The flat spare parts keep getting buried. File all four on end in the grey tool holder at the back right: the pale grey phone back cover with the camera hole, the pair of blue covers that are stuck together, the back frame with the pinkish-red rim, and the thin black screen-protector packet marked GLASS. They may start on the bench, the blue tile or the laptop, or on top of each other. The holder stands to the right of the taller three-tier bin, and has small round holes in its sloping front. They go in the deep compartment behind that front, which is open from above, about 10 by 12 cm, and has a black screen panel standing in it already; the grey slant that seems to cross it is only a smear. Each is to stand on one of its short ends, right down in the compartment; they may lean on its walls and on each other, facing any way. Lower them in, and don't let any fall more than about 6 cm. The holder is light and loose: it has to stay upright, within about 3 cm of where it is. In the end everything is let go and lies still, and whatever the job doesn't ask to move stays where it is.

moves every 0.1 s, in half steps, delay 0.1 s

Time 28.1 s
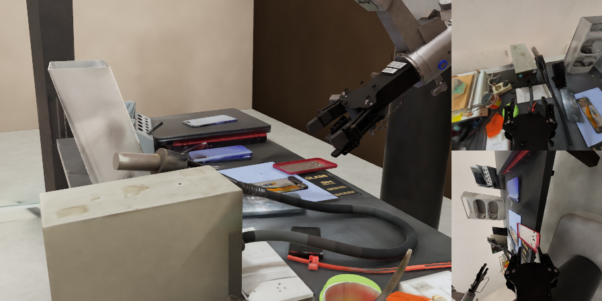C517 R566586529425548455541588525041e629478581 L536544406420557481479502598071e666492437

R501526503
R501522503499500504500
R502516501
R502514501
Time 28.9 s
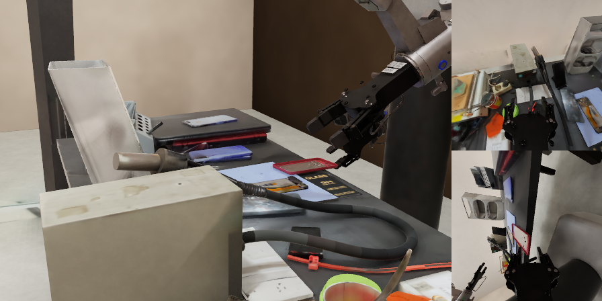C517 R568595530422543454537590522041e624486575 L536544406420557481479502598071e666492437

R500504500
hold
hold
hold
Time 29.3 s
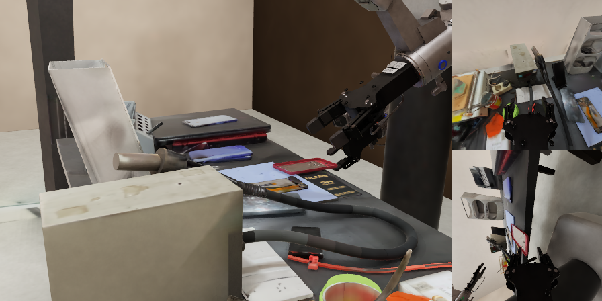C517 R568596530422542454537591522041e624487574 L536544406420557481479502598071e666492437

R483500489499498502500
R469502481
R458502475499494502500
R458500475499492502500
R470498484499496502460
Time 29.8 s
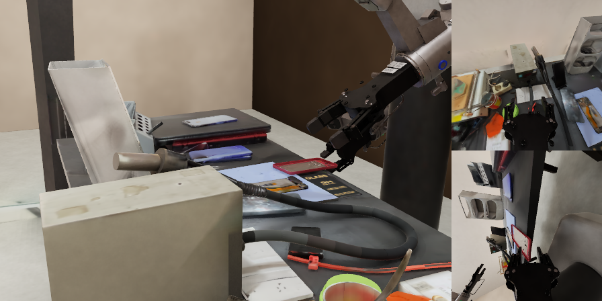C517 R562596527423542452536591523041e622489573 L536544406420557481479502598071e666492437

R483498489500498500460
R495494496500500500472
R498490499500500500488
R504492501501500498489
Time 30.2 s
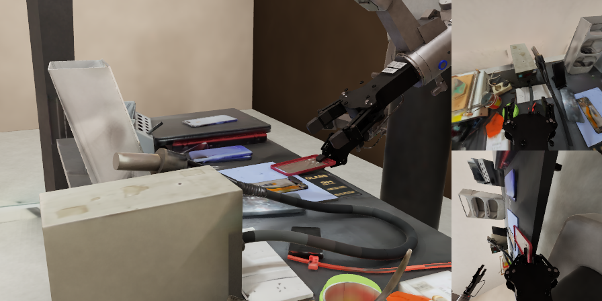C517 R559595525423541451535591522011e621489574 L536544406420557481479502598071e666492437

R503494503501500498490
R498470499
R493448497
R488434493
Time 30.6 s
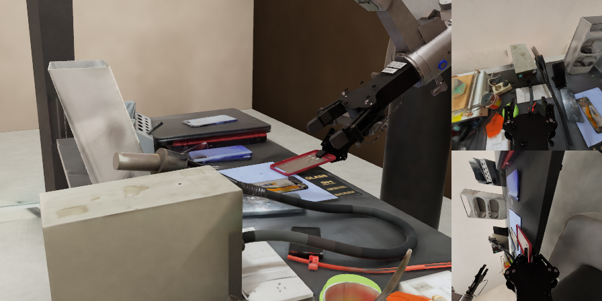C517 R558591524424542451535591522008e623486577 L536544406420557481479502598071e666492437

R486432492503498499494
R471422482503498497494
R458416475505500493494
R471444482
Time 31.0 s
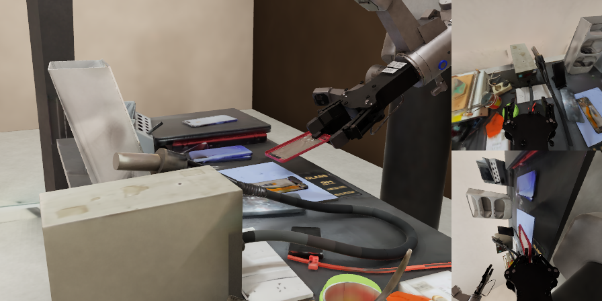C517 R555580522425545451538589524007e628478583 L536544406420557481479502598071e666492437

R491476494
R503500503
hold
hold
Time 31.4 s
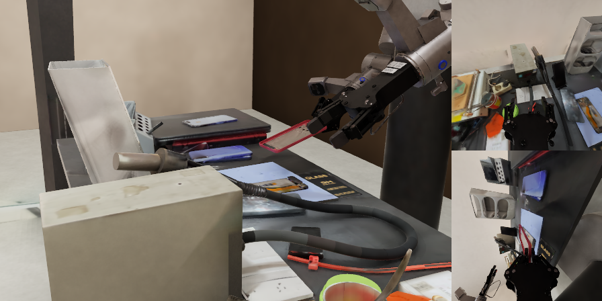C517 R551573519426546452539589525007e629474586 L536544406420557481479502598071e666492437

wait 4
R470492505502504494494
R442484512505506487494
R427474510504508489494
R430474509504508489494
R428476508504508489494
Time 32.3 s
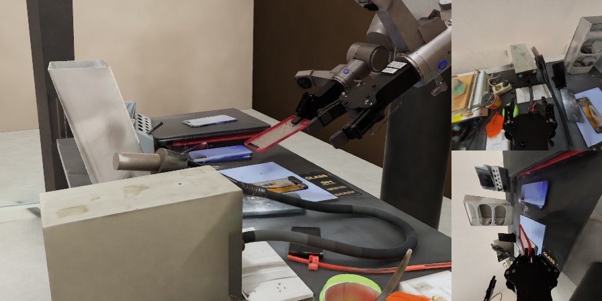C517 R541571522428555458548583527007e627474588 L536544406420557481479502598071e666492437

R424474507504506491494
R424474507502508490494
R424474509504508489494
R424474507504506489494
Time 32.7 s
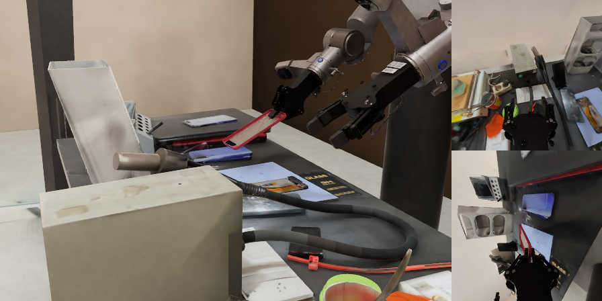C517 R529568525431563463557578526007e624477589 L536544406420557481479502598071e666492437

R424470507504508491494e472532489
R424466507504508491494e469536486
R425466505502508490494
R415452508504508489494
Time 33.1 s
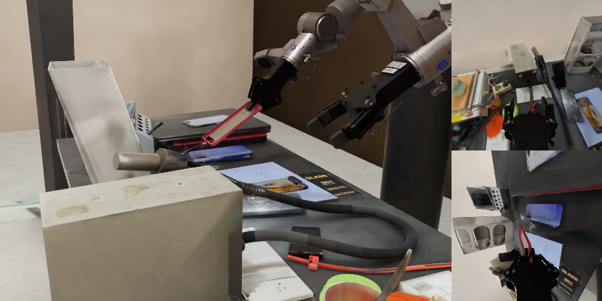C517 R516564527437571470566570526007e618483588 L536544406420557481479502598071e666492437

R405440512505510487494
R395428510504510489494
R395426510506510490494
R395424510506510490494
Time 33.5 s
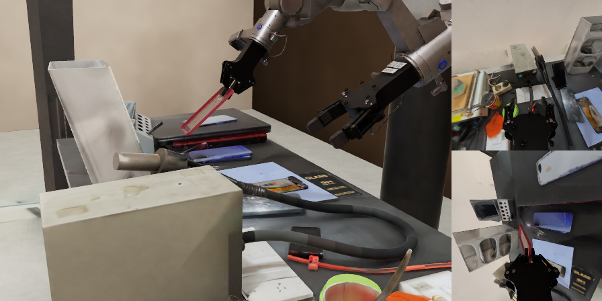C517 R501555530445580477576560524007e604491586 L536544406420557481479502598071e666492437

R396426509504510489494
R397428511504510489494
R396428513505510487494
R397428511507510488494
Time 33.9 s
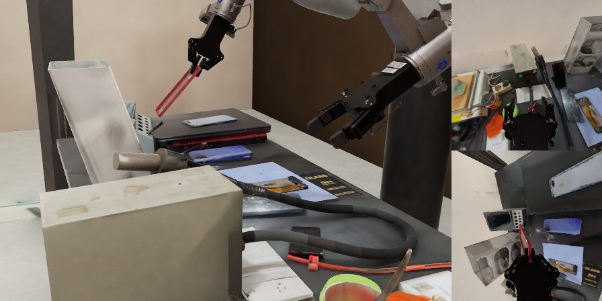C517 R481541534455588486586547520007e577495583 L536544406420557481479502598071e666492437

R397428518509510488494
R432452525510504495494e390408545
R466476517506502502494
R496498500
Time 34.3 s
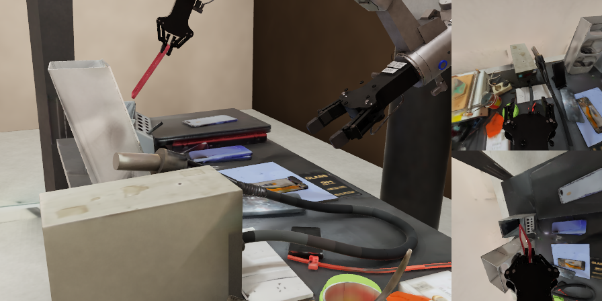C517 R466530536460591491590540517007e550480592 L536544406420557481479502598071e666492437

hold
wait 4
R471500493503500493494
R443500486505500483494
R422490485505502481494
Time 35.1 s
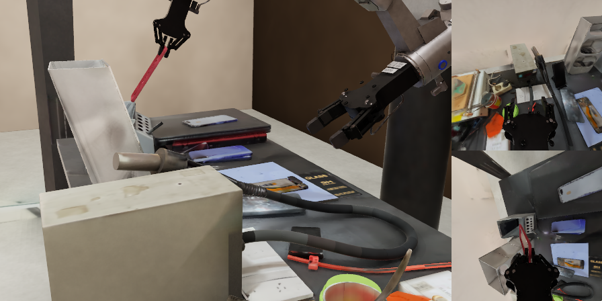C517 R465531535464593492591537518007e547479592 L536544406420557481479502598071e666492437

R442484495504502491494
R455510495504500491494
R464546488503500482494
R466552487503500482494
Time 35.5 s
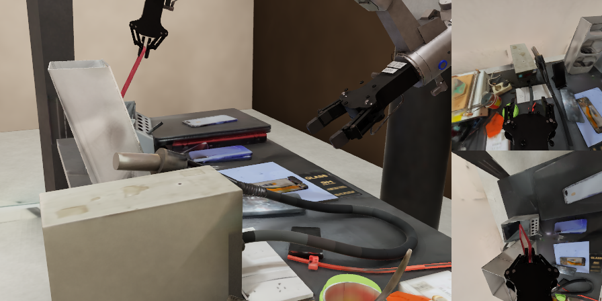C517 R452534533476597495595524518007e531470583 L536544406420557481479502598071e666492437

R472552489503500486494
R480564490504500484494
R488560491501500486494
R488554491501500487494e488518427
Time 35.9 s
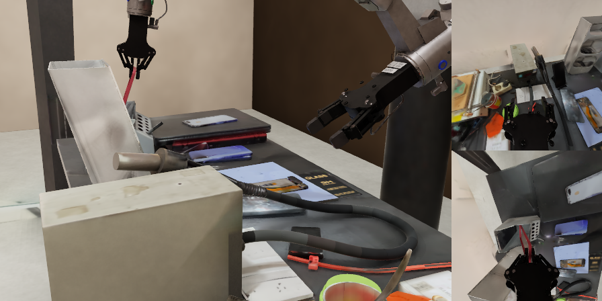C517 R448544533486599497597514518007e525470572 L536544406420557481479502598071e666492437

R490550494502500490494e490516425
R500546485498502489494
R497536490498500493494
R496518494
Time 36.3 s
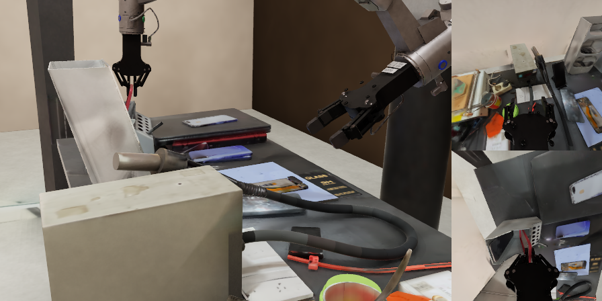C517 R446555532494600499598506518007e522472558 L536544406420557481479502598071e666492437

R501516496
R503516497e504510478
R506518496e504510478
R510520487
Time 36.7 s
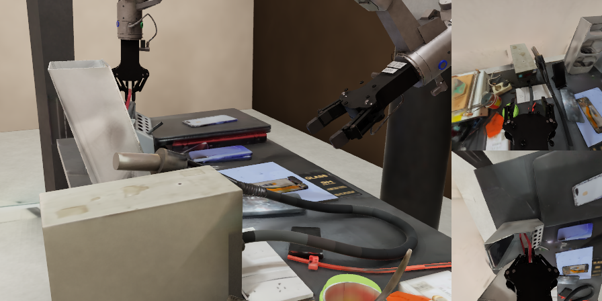C517 R445558533494600500598506518007e522472554 L536544406420557481479502598071e666492437

R507518494
R503514497
R503512497
R502512494
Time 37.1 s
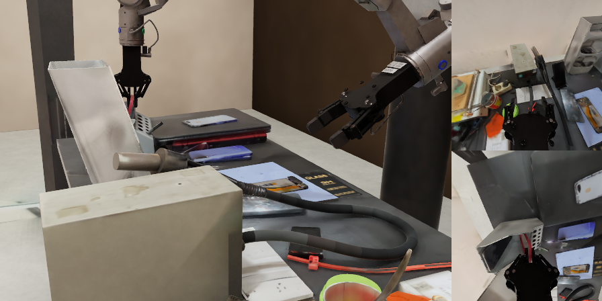C517 R446561532495600499598505518007e522473552 L536544406420557481479502598071e666492437

R502508494
R502502494
R501500496
R501500496
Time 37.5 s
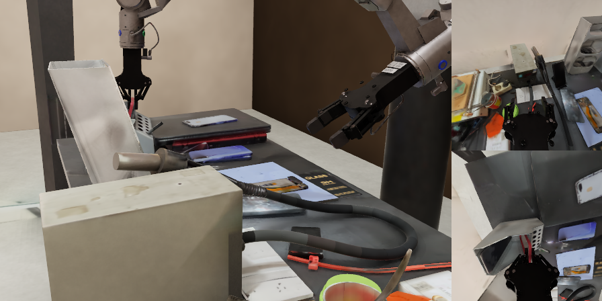C517 R446563532495600498598505518007e522473551 L536544406420557481479502598071e666492437

R501502496e500500489
R503502497e500500489
R505502493
hold
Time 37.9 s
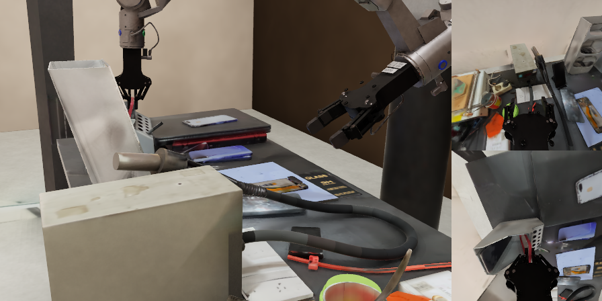C517 R446563532495600498598505518007e522473551 L536544406420557481479502598071e666492437

hold
hold
hold
hold
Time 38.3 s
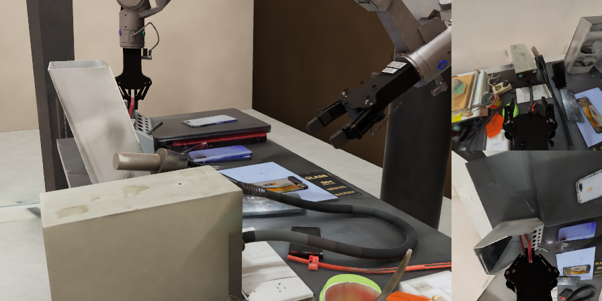C517 R446563532495600498598505518007e522473551 L536544406420557481479502598071e666492437

hold
R501500498501500498514
R501500498501500498509
R498498499500502500507
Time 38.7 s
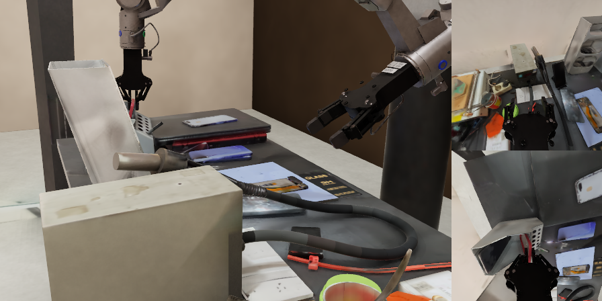C517 R446563532496600498598505518012e522473551 L536544406420557481479502598071e666492437

hold
R501478503
R501458503
R497436501
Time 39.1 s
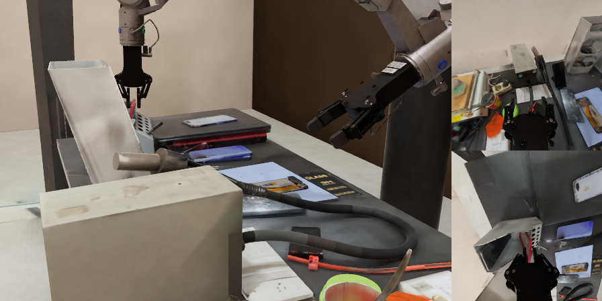C517 R447560531496600499598504518016e522473553 L536544406420557481479502598071e666492437

R501424503
R496452509
R492482520507496503500
R496498505
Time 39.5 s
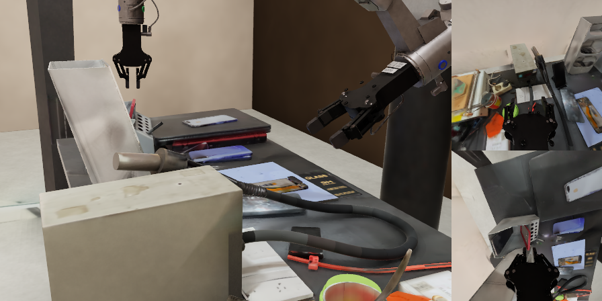C517 R447549531496600498598504518016e521469562 L536544406420557481479502598071e666492437

hold
hold
hold
hold
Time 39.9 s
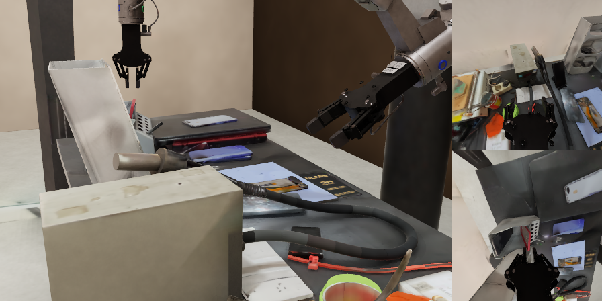C517 R447549532496600499598504518016e521469563 L536544406420557481479502598071e666492437

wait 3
R528506494495488502500
R558512488491478507500
R564516495491478505500
R567518494492476503500e555544552
R569518488491474505500e562546546
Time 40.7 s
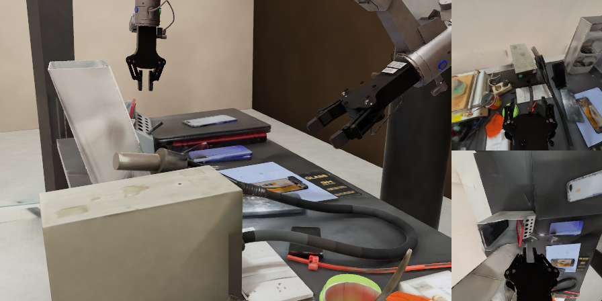C517 R455550529493599493595509529016e527472572 L536544406420557481479502598071e666492437

R569520488490478503500
R566520489492478503500
R567518483491476505500
R567518481491476505500e553526529
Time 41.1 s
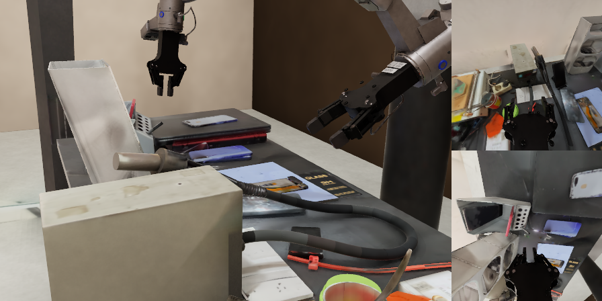C517 R468553525490598484587516546016e538479581 L536544406420557481479502598071e666492437

R566520481491476505500e555530524
R568522473490476505500
R571522472490476503500
R567520472492478503500
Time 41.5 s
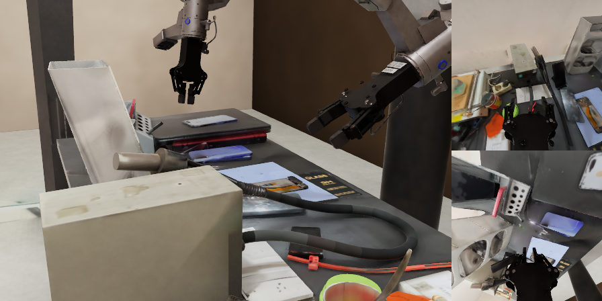C517 R479557520489597476578523558016e546483586 L536544406420557481479502598071e666492437

R565522470492478503500e541518510
R569524467492476503500e543522506
R546516475493486502500
R546514475495486502500
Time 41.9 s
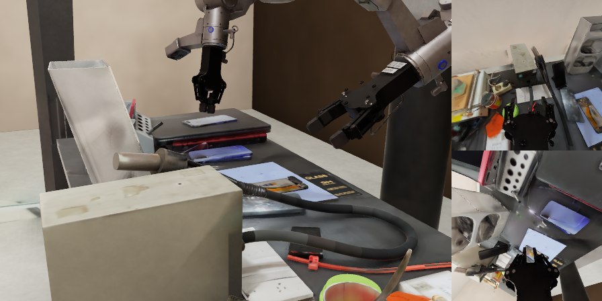C517 R493561514491594468566530569016e554485589 L536544406420557481479502598071e666492437

R553516469493480506500
R568522464492476503500
R547516478495484502500e529514498
R546516477495484502500e530516495
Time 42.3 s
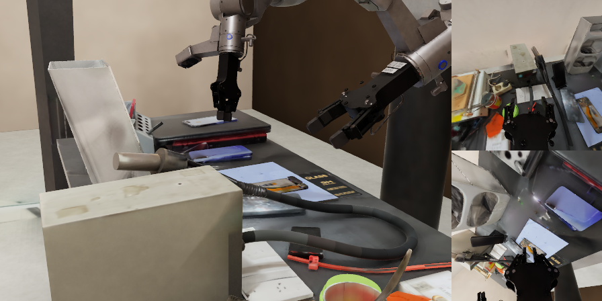C517 R502564507492592462555535576016e558487590 L536544406420557481479502598071e666492437

R554516465492482503500
R565520461492478503500
R549514474493484502500
R548516476493484502500
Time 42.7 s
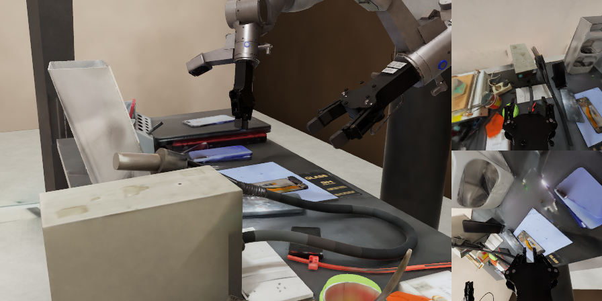C517 R512567501495590457543541580016e562489590 L536544406420557481479502598071e666492437

R555518470494480504500
R567522462492478503500
R548514471493484502500e519510495
R548514476495484502500e520510493
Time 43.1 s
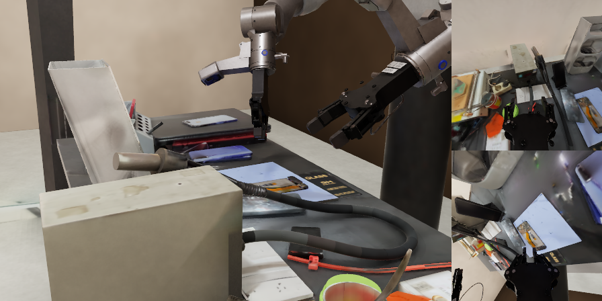C517 R522571494498588452531546583016e565490590 L536544406420557481479502598071e666492437

R553518469494482504500
R567520462492478503500
R547514473493484502500
R546516477493484502500
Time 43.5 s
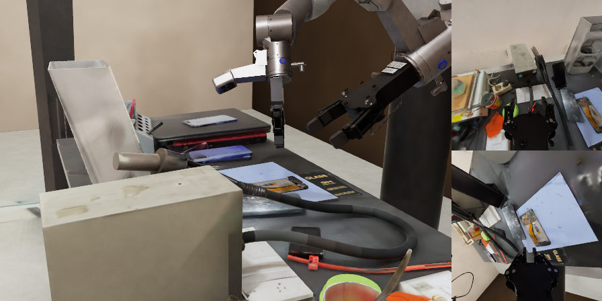C517 R531573489501585448519551584016e567492588 L536544406420557481479502598071e666492437

R552520471494482504500
R566522463492478503500
R547514473495484502500
R546516477495486502500
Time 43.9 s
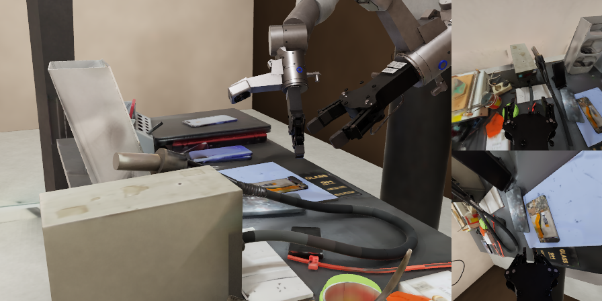C517 R542577482507582444505556583016e569493586 L536544406420557481479502598071e666492437

R551518468492480503500
R564522463492476503500
R541514473495486502500
R543514474495486502500
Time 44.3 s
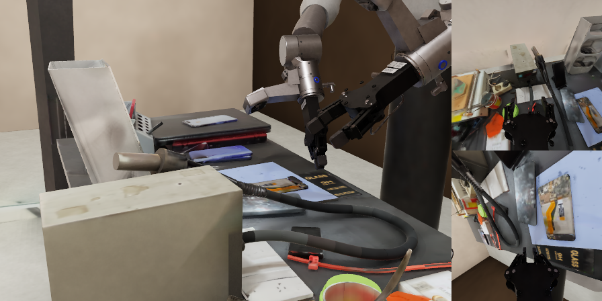C517 R552580475512580441493560579016e569495583 L536544406420557481479502598071e666492437

R549518468493480506500
R560520463492478503500
R540514475495486502500e510512480
R523524485497492501500e512512481
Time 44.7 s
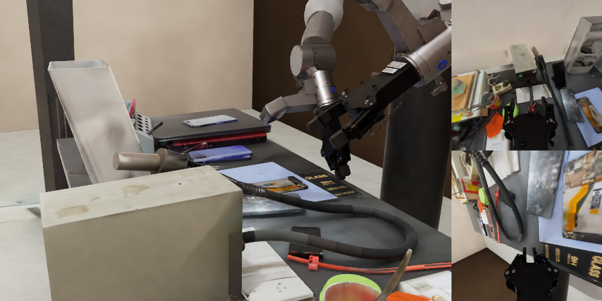C517 R561584469518577439481564575016e570498579 L536544406420557481479502598071e666492437

R518534488
R516536493500496500500
R510528491
R505522493499498502500
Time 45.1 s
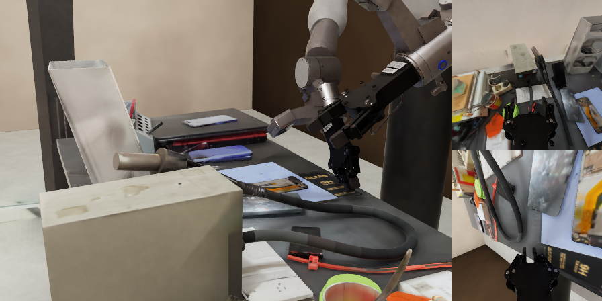C517 R565590467520576439478564573016e571500575 L536544406420557481479502598071e666492437

R501516498
R496514505
R493512506
R495510507
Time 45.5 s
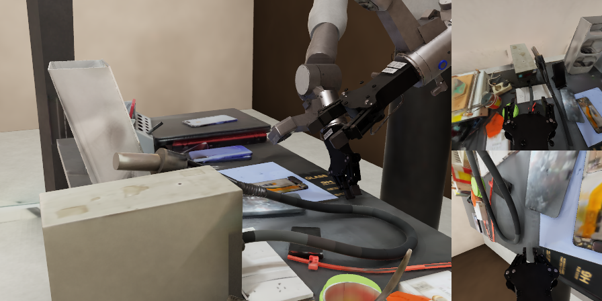C517 R565593467520576439477565573016e571500573 L536544406420557481479502598071e666492437

R495508507
R494508509
R494506509
R494506509
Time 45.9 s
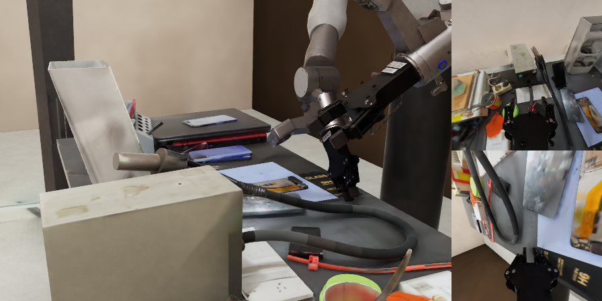C517 R565594467520576438477565572016e570500573 L536544406420557481479502598071e666492437

R495506507
R495506507
R495504507
R495504507
R495504507
R496504505
R498504506
R498504506
R498504506
R499502504
R499502504
